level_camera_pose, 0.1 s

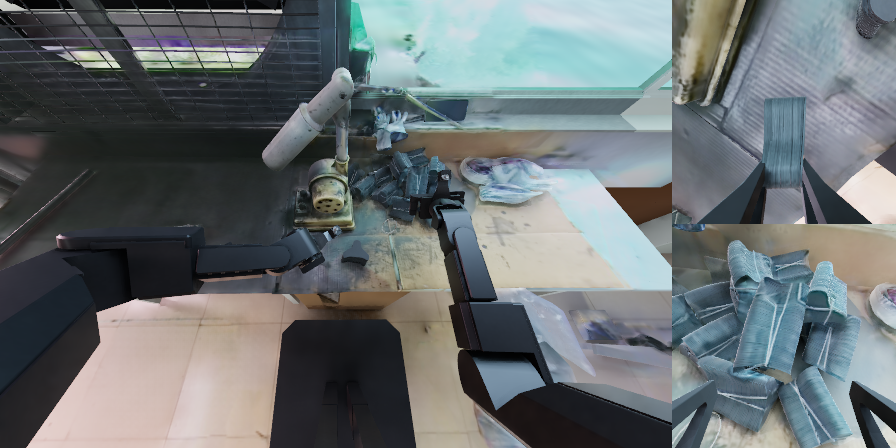R 298 510 391, 10 53 84, 99 -14 -3, 99. L -88 556 220, -9 95 30, 52 31 -80, 24. Base. Camera 655, 0 87 49, 100 0 0
R574628348510553584599486497099 L478639305491595530552531420024 B500500500

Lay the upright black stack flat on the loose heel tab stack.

L481636306489589544546543422010
